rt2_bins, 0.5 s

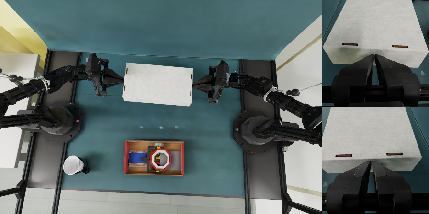R 160 -156 181, 4 91 -40, 100 -6 -4, 0. L 164 157 194, 5 -92 -38, -100 -6 3, 0. Camera -151 -23 1026, 24 1 -97, 5 -100 0

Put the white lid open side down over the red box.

0 95 129 122 69 128 130 255 94 126 121 188 127 127 255
